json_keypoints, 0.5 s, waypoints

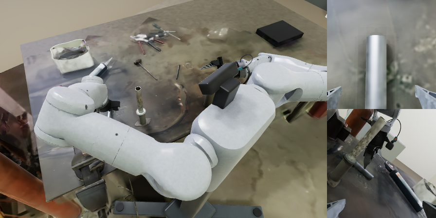R 258 -241 212, 60 79 -15, 66 -38 64, 66. L 512 123 44, 26 -21 -94, -63 -78 0, 64. Camera -96 340 840, 44 -42 -80, -69 -72 0
{"right": {"points": [185.8, -335.3, 230.4, 228.9, -224.4, 184.7, 286.1, -257.3, 240.0]}, "left": {"points": [480.9, 148.9, 156.5, 485.9, 90.8, 43.6, 538.7, 155.7, 43.5]}}

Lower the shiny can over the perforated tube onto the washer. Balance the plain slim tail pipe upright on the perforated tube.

{"right": {"points": [111.0, -416.0, 128.0, 153.3, -294.0, 117.7, 226.7, -357.8, 127.2]}, "left": {"points": [480.9, 148.6, 156.2, 486.1, 90.7, 43.3, 538.6, 155.1, 43.2]}}
